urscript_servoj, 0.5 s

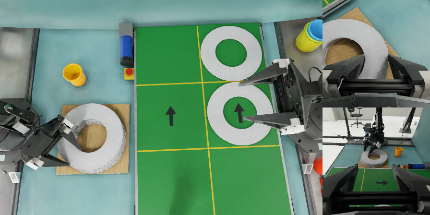R joints 1 -55 70 -3 -8 1, -7 -183 273, -3 99 -12, 100 3 2, 67. L joints 5 -18 83 -110 30 147, -81 263 41, -43 -56 -71, -78 62 -1, 48. Camera -160 -4 769, 28 0 -96, -4 -100 -1
servoj([0.0223, -0.9613, 1.2270, -0.0445, -0.1435, 0.0234]) # right
rq_move(0) # right
servoj([0.0857, -0.3224, 1.4567, -1.9221, 0.5274, 2.5673]) # left
rq_move(70) # left

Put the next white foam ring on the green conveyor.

servoj([0.0857, -0.3251, 1.4544, -1.9291, 0.5225, 2.5589]) # left
rq_move(107) # left
